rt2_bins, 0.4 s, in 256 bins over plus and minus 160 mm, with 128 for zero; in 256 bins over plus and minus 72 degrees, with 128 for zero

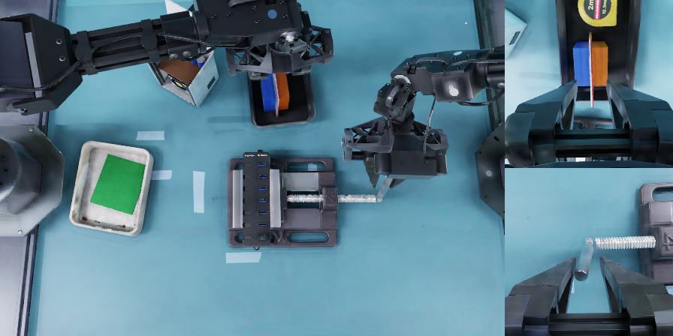R -14 -195 73, -54 -1 -84, 4 100 -4, 22. L 161 -16 140, 17 3 -99, 10 -100 -1, 28. Camera -152 4 806, 22 3 -98, 0 -100 -3

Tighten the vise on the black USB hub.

0 127 127 127 126 60 129 173 128 128 128 128 128 128 153
